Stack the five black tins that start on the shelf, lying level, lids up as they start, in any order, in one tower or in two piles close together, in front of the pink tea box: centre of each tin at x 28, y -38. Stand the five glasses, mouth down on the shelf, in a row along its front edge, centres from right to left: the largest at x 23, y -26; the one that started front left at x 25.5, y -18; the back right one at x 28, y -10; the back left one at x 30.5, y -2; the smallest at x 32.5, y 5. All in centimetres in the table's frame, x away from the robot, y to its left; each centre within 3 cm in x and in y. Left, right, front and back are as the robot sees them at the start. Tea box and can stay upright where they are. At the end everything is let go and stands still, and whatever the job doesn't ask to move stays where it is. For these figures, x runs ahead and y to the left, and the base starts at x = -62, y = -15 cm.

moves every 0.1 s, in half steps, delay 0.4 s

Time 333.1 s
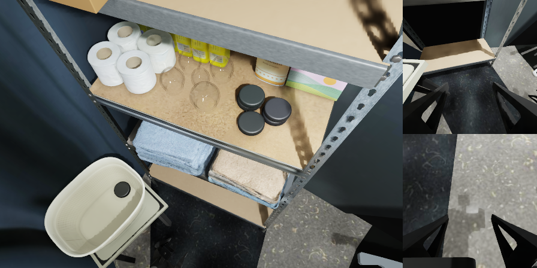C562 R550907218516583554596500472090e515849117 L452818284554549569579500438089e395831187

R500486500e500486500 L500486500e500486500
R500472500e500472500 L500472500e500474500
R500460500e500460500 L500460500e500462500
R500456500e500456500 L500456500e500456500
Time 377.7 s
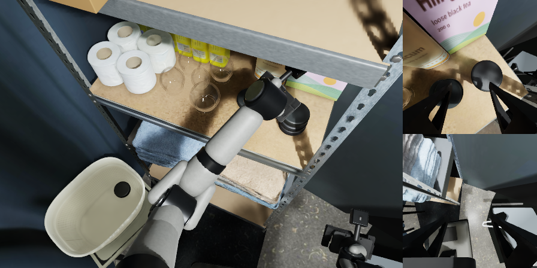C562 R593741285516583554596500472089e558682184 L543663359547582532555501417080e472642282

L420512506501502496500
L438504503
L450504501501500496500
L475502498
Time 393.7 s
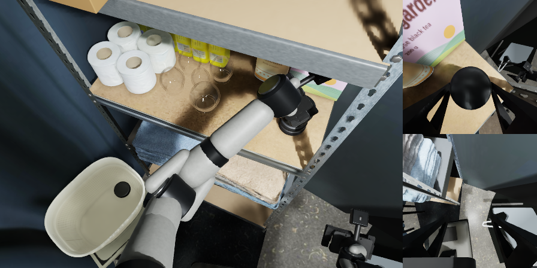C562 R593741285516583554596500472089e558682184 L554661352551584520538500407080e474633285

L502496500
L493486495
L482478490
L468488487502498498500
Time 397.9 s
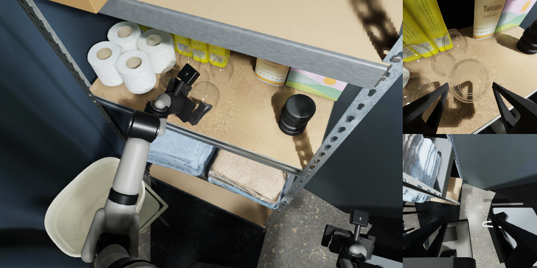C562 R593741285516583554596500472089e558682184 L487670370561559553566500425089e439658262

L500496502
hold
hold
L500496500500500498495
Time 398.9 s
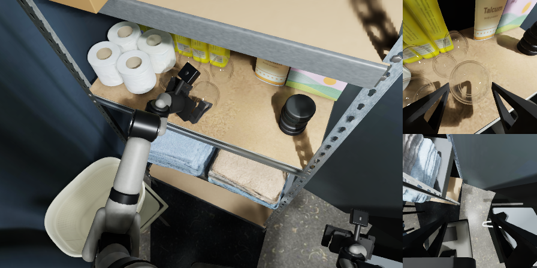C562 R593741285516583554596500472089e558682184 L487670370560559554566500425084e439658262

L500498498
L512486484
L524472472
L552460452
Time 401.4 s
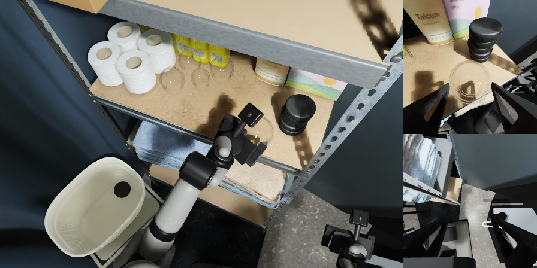C562 R593741285516583554596500472089e558682184 L523670338561558554566500425088e451672252

L493486493
L484476486
L468466488498496500500
L458468492494494503500
L441468509494488503500
L429464525496482503500
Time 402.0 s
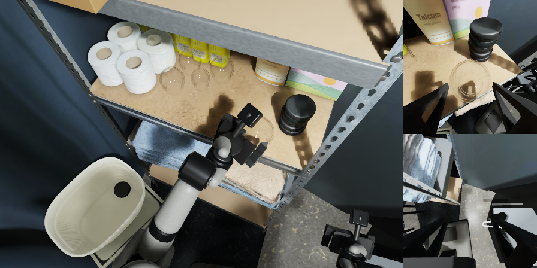C562 R593741285516583554596500472089e558682184 L521668338560558555567501425089e450672252

L417468542496474503500
L420474550496472501500e496478527
L420484562496470501500e500480526
L415492569498466502500
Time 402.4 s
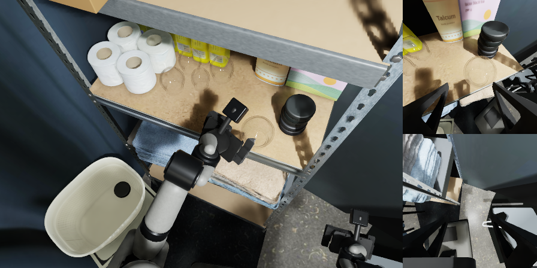C562 R593741285516583554596500472089e558682184 L508662340553561559574501433089e448670254

L419496570498466498500
L422496572500466498500
L424496574502464498500
L426494575504464497500
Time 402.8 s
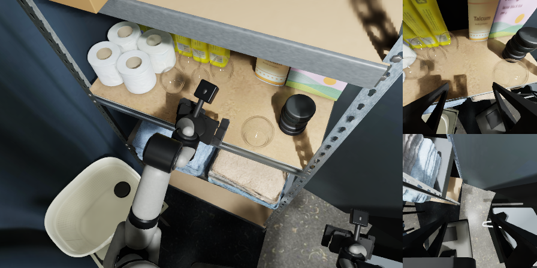C562 R593741285516583554596500472089e558682184 L494659350541562567585501447089e448668258

L431498571504468497500e518480528
L433498568506468497500e514476528
L449498554506476497500
L464498542504482497500
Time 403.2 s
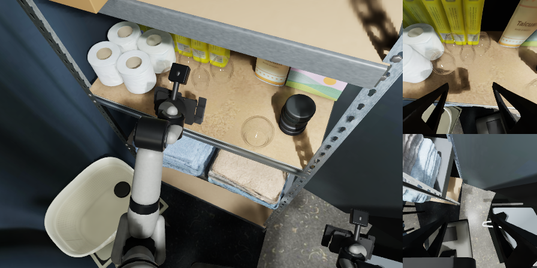C562 R593741285516583554596500472089e558682184 L475660367521562576596501473089e453665263

L485496522502492498500
L495494509
L502494502
L502496502
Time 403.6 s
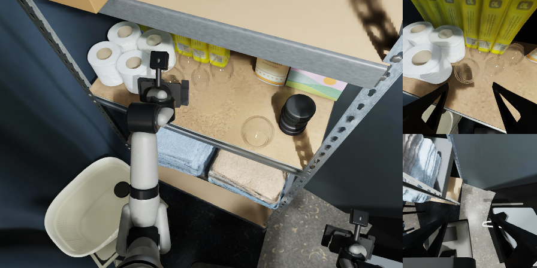C562 R593741285516583554596500472089e558682184 L463661378507559580600501490089e455663267

L502496502
hold
hold
hold
hold
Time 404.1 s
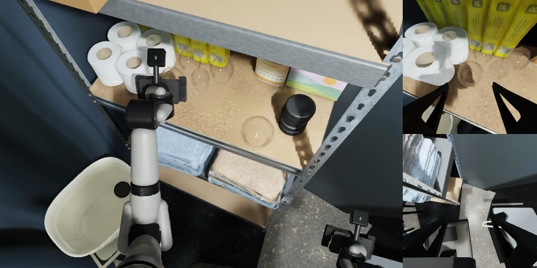C562 R593741285516583554596500472089e558682184 L463661379507559581600500492089e456662268

L502514516
L504528530
L505536534
L510530529
L510522525
L509514517
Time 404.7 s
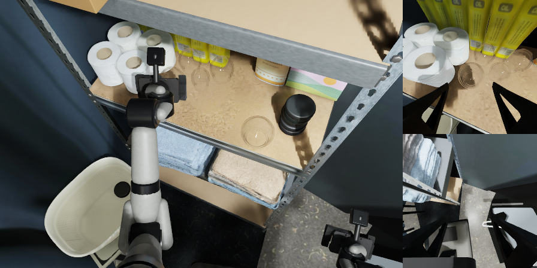C562 R593741285516583554596500472089e558682184 L461663382505559581600500494089e457661269

L510510515
L510508515
L510510513e513496504
L509510509e512498502
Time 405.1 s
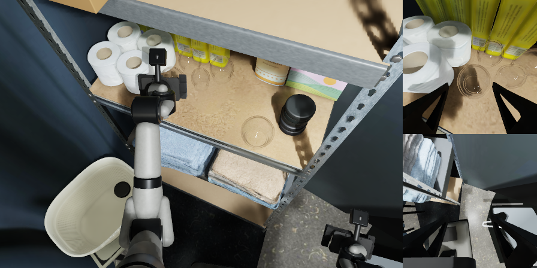C562 R593741285516583554596500472089e558682184 L461669387505559581600500494089e458660270

L509510509
L507508509
L505506509
L507502507
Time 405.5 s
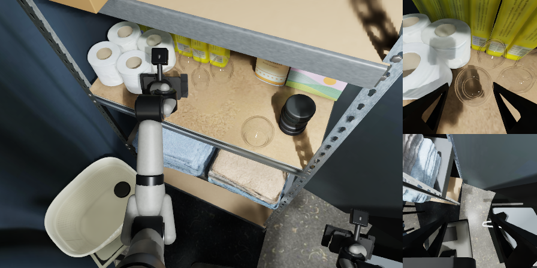C562 R593741285516583554596500472089e558682184 L462671389505559581600500493089e459659271

L507498503
L506496501
L504498499
L504498499
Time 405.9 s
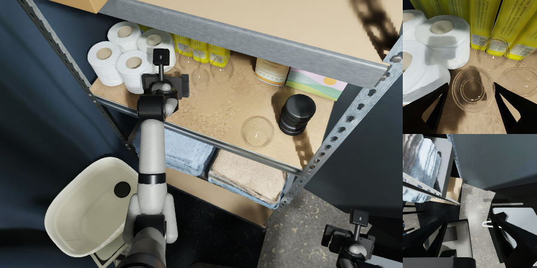C562 R593741285516583554596500472089e558682184 L462673391505559581600500493089e460658272

L504498499
L502496500
hold
L502498500500500500495
L500498500500500500495
L502498500500500500495
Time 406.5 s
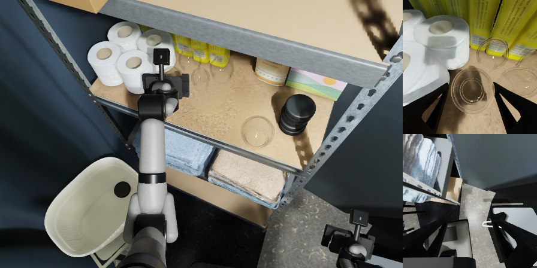C562 R593741285516583554596500472089e558682184 L463673391506559581600500493089e460658272

L502498500500500500495
L500496500500500500495
L502496500500500500495
L500498500500500500495
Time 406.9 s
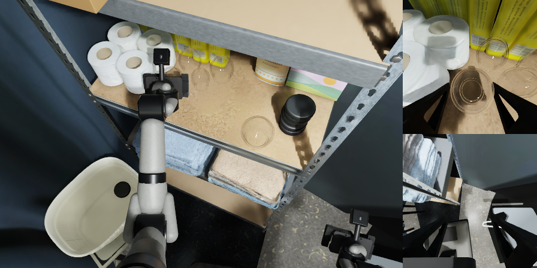C562 R593741285516583554596500472089e558682184 L463673391506559581600500493084e460658272

L500498500500498500495
L500496500500500500495
L500498500500500500495
L499484496500502502508
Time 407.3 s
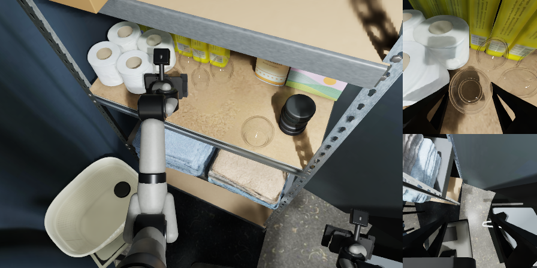C562 R593741285516583554596500472089e558682184 L463673391506559581600500493079e460658272

L501468494
L511460478500514500500
L517460465502524500500
L523470452500532502500
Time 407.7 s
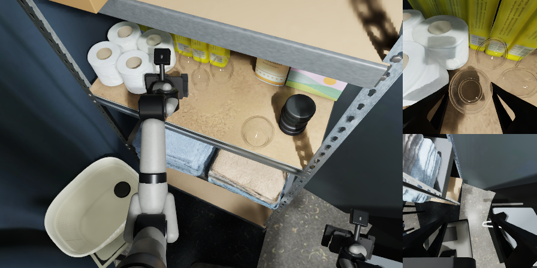C562 R593741285516583554596500472089e558682184 L463673391506559581600500492079e459658272

L528486443498536502500
L536494442498536502500
L538492444498536502500
L548496444498538502500
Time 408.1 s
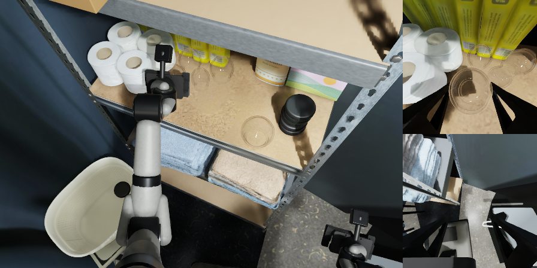C562 R593741285516583554596500472089e558682184 L468665385518558580597500478079e453659269

L547494449500538502500
L551498450500536500500
L551498450500536500500
L555500449500538502500
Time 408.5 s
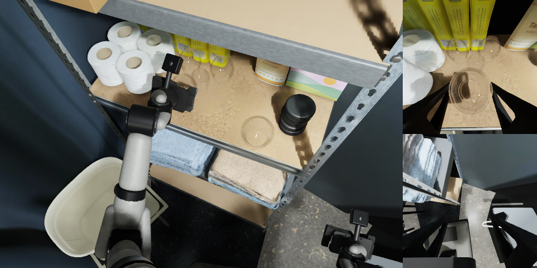C562 R593741285516583554596500472089e558682184 L477664374538559571588500453079e443660263

L556502451500538502500
L556504451502538500500
L556506451502538500500
L550514456500534500500
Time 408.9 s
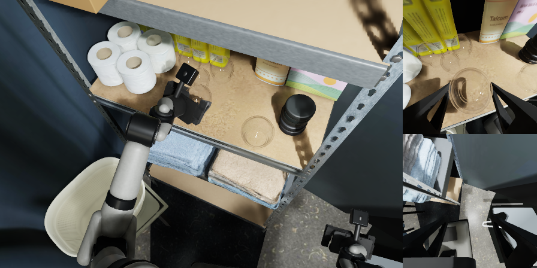C562 R593741285516583554596500472089e558682184 L489665363555559559573500432079e435658260

L545518461500530500500
L527520476500520500500
L512526488500512502500
L502526498
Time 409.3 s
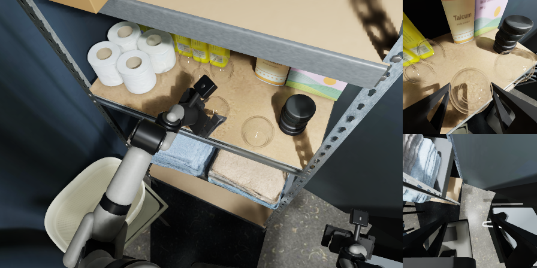C562 R593741285516583554596500472089e558682184 L501668354569559542553500415079e431655258

L496522501
L496512501
L496504501
hold
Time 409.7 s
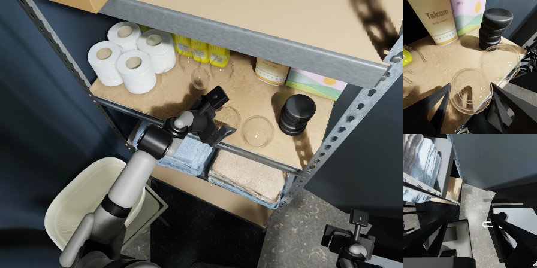C562 R593741285516583554596500472089e558682184 L506671350573559535543500410079e430654258

hold
L498500500500500500514
L496500501500500500512
L496500501500500500508
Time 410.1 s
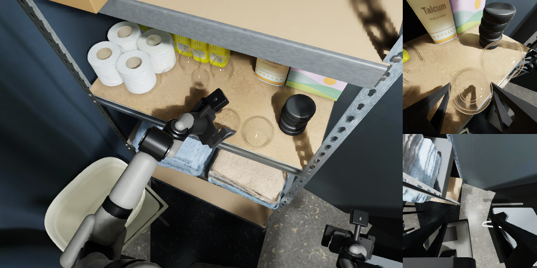C562 R593741285516583554596500472089e558682184 L506673350573559535543500410079e430655257

hold
hold
hold
L487486494
L474470488500498500500
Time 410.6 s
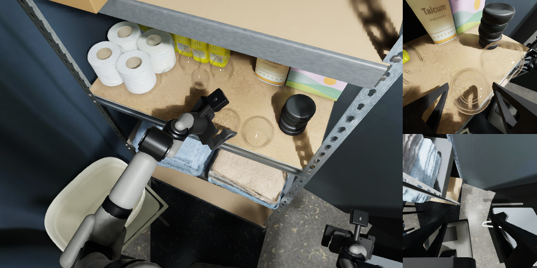C562 R593741285516583554596500472089e558682184 L506673350573558535543501410089e429655257

L461454483498494502500
L457452482498490502500
L453456497496482503500
L453464513497476505500
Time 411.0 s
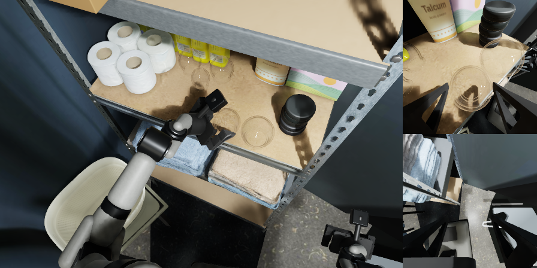C562 R593741285516583554596500472089e558682184 L503671349573559536544501410089e428654256

L459468536499468504500
L465466552502466502500
L473472565502464500500
L470482571502462500500
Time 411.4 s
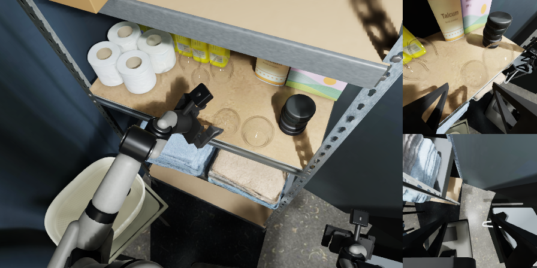C562 R593741285516583554596500472089e558682184 L494665348568561541552499414089e426653255

L478486574502464498500
L488492572502466498500
L490496572504466497500
L494496570506466497500
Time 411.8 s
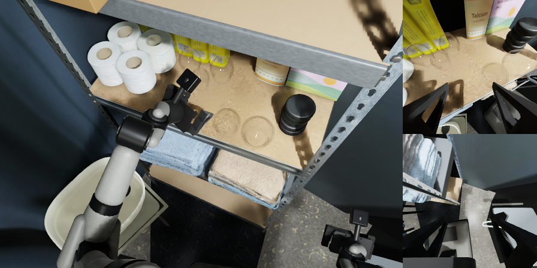C562 R593741285516583554596500472089e558682184 L485660361553562558573501432089e432655260

L500498557504474497500
L507494546504482497500e536490525
L504488526504490497500e514488514
L503488510
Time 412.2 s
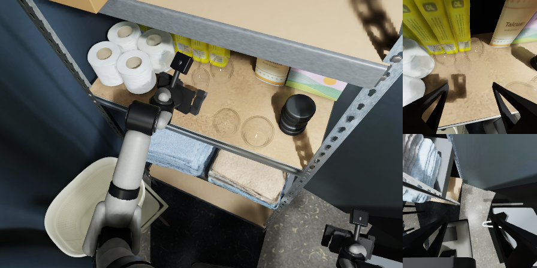C562 R593741285516583554596500472089e558682184 L480661375538561570588501452089e442656266

L504490501
L502490502
L502492502
L502492502
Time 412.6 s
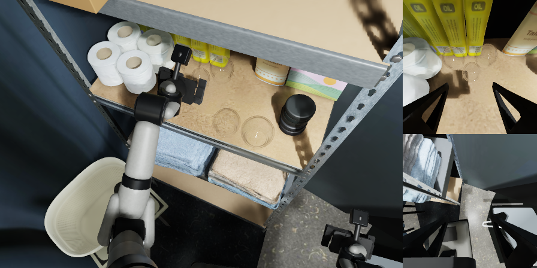C562 R593741285516583554596500472089e558682184 L480662381533559573591500459089e447656269

L504492501
L502492502
L502494502
hold
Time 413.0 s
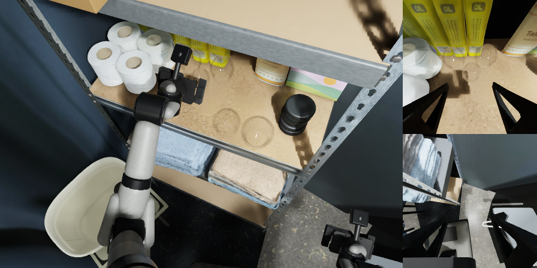C562 R593741285516583554596500472089e558682184 L480662381533559574591500459089e447656270

hold
hold
hold
L508514513500500500495
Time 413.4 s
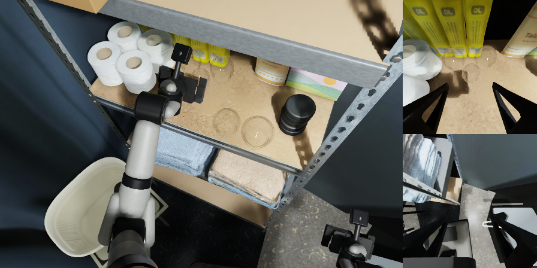C562 R593741285516583554596500472089e558682184 L481661381533559574591500459089e448655270

L514528526500500500495
L516536530500500500495
L512528529500500502495
L512522525500500502495
L509512517500500500495
L506508513500500500495
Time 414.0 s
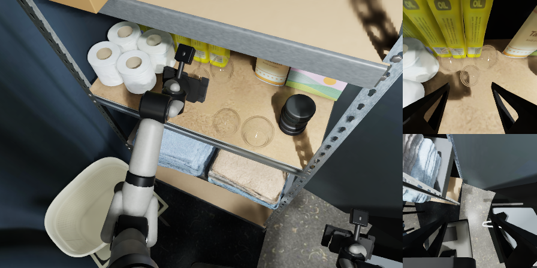C562 R593741285516583554596500472089e558682184 L483666385533559574591500459084e450655271

L506508511500502500495
L507510509
L507510509
L507510509
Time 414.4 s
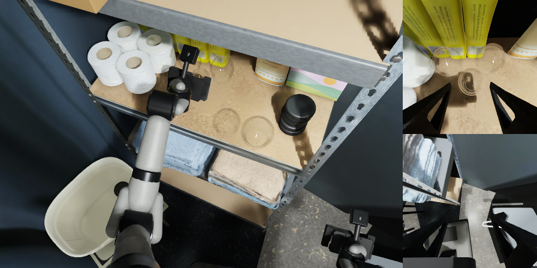C562 R593741285516583554596500472089e558682184 L484670388532559574592500460077e452654273

L507506509
L507506509
L507502505
L506498501
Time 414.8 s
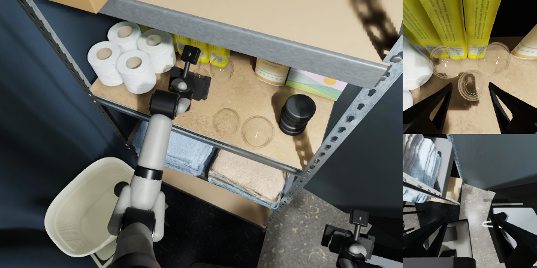C562 R593741285516583554596500472089e558682184 L485673391532559574592500460074e453653274

L502496500
hold
hold
hold
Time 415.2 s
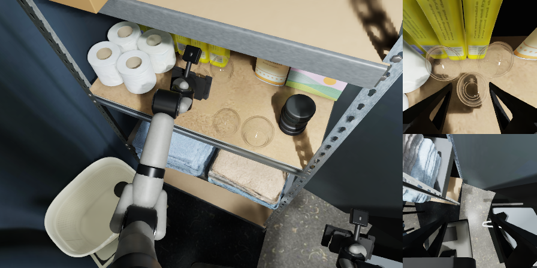C562 R593741285516583554596500472089e558682184 L485674392532559574592500460074e454652274

hold
hold
L500498500500500500495
L500498500500500500495
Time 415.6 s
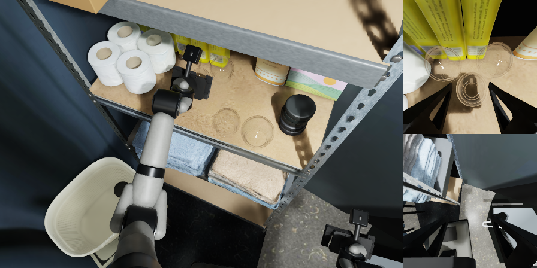C562 R593741285516583554596500472089e558682184 L486674392533559574591500459074e454652275

L500498500500500500495
L500498500500500500495
L500498500500500500495
L500498500500500500495
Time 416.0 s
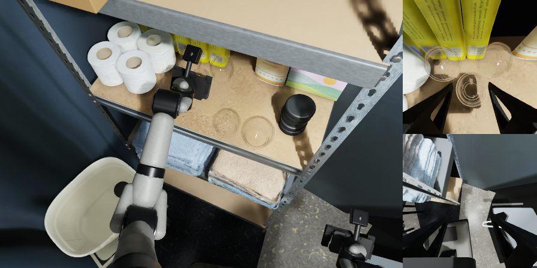C562 R593741285516583554596500472089e558682184 L486674392533559574591500459069e454652275

L500498500500500500495
L500498500500500500495
L500498500500500500495
L500498500500500500495
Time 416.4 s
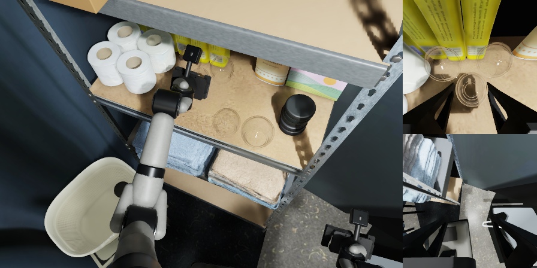C562 R593741285516583554596500472089e558682184 L486674392533559574591500459062e454652275

L500498500500500500495
L500498500500500500495
L482484490500500500508
L463472483
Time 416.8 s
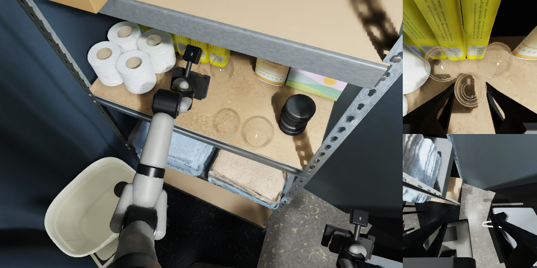C562 R593741285516583554596500472089e558682184 L486674392533559574591500459059e454652275

L433462467500498500500
L405464457
L394476451500494502500
L391490447498492502500
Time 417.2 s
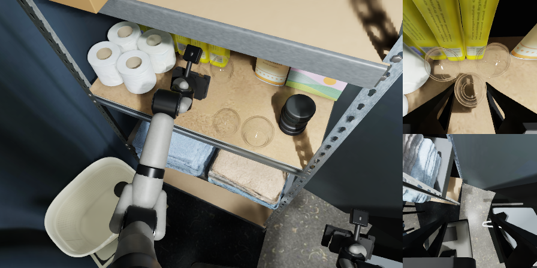C562 R593741285516583554596500472089e558682184 L485672390534559573591500458059e451653273

L393502449496494501500
L392508453496494501500
L406520469498494502500
L427530483
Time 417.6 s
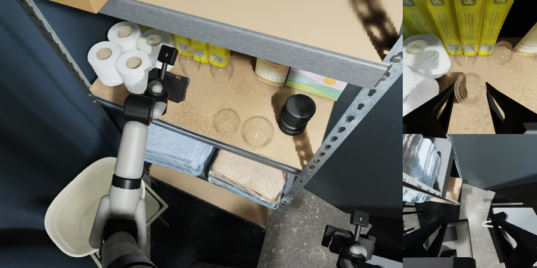C562 R593741285516583554596500472089e558682184 L466665382531557576592501461059e441655266

L459532496
L474532502
L490524503
L496518501
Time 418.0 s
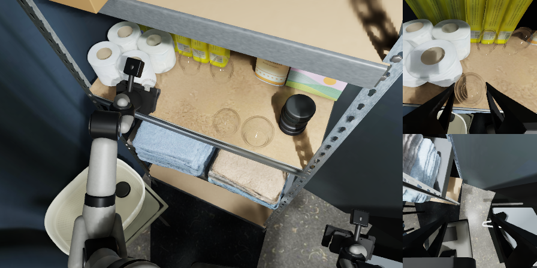C562 R593741285516583554596500472089e558682184 L447668376528558576593501464059e433657259

L498508500
hold
hold
hold
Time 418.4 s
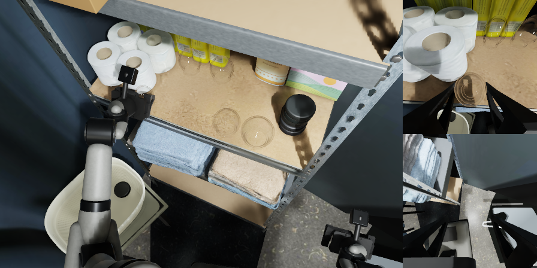C562 R593741285516583554596500472089e558682184 L444673376528558576594500465059e432658257

hold
L502498500500498500515
L502498500500498500515
L498500498498498500510
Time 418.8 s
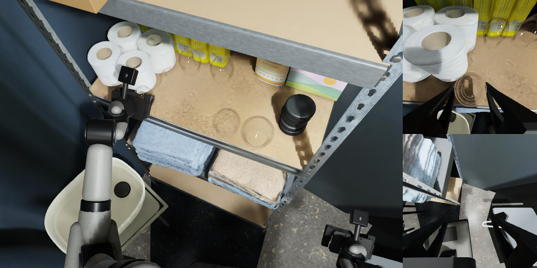C562 R593741285516583554596500472089e558682184 L443674377528558576594501465059e432658257

hold
hold
hold
hold
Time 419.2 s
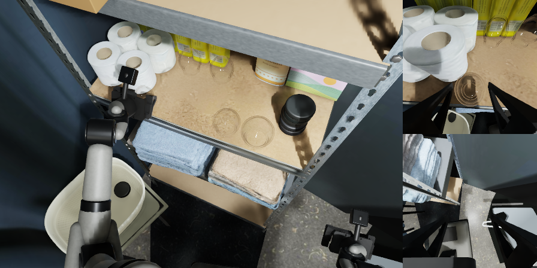C562 R593741285516583554596500472089e558682184 L443674377528558576594501465072e432658257

L496482486
L490466473
L489446469
L492442471
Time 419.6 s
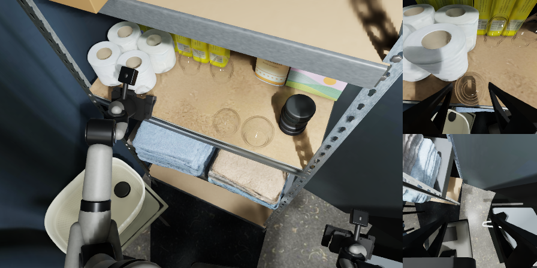C562 R593741285516583554596500472089e558682184 L443674376528559576594501465072e431658256

L515442482
L529446492
L554450508
L582452520
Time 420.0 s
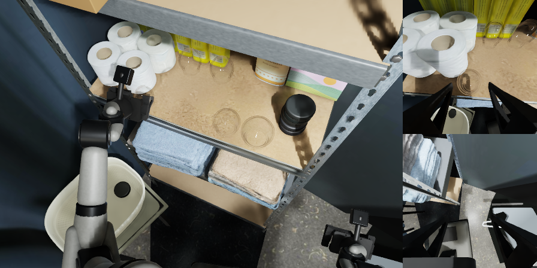C562 R593741285516583554596500472089e558682184 L442666371527559576594500466072e430658255

L601468530
L602476536
L603486540
L600496538
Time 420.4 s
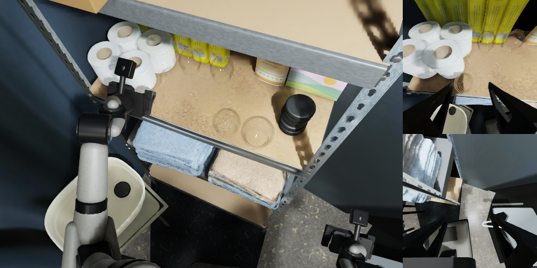C562 R593741285515583554596500472089e558682184 L451659371527560575594500466072e434656259

L602500538
L603500540
L599498540
L595498539
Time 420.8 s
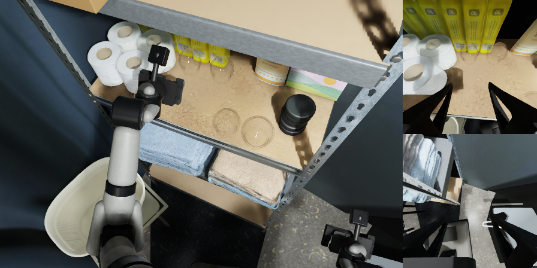C562 R593741285516583554596500472089e558682184 L472657378527560576594501466072e445656268

L577498531e544476524
L560498524e533480517
L528494514
L509492507
